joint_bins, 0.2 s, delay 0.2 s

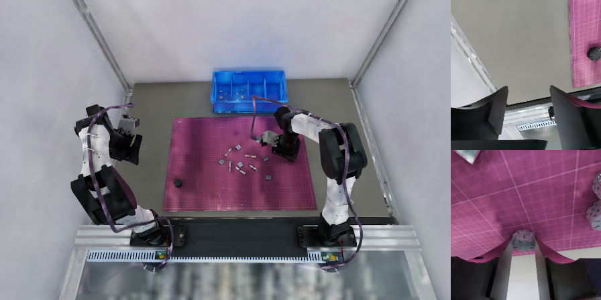R joints 18 114 76 -53 0 -55, 325 -221 16, -2 1 -100, 96 -28 -2, 30. L joints 25 86 74 -67 11 39, 258 418 146, 23 -8 -97, -26 -97 2, 62. Camera -156 14 957, 48 4 -88, 1 -100 -4

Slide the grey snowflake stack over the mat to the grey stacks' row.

125 133 135 125 128 119 72 128 128 128 128 128 128 188
